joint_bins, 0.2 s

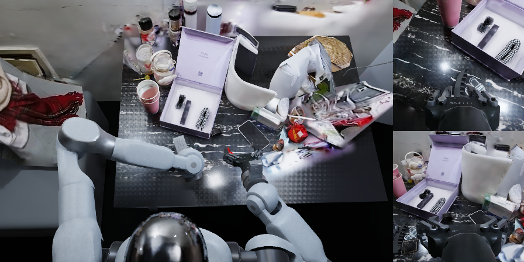R joints -88 40 18 136 59 -34 38, 426 -217 175, 82 12 -56, 14 -99 -2, 102. L joints -12 -73 84 -104 -147 -32 -78, 425 16 57, 41 15 -90, 36 -93 0, 37. Camera 3 -36 1371, 37 -2 -93, 0 -100 2

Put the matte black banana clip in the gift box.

128 128 128 128 128 128 128 255 128 128 128 128 127 128 128 94
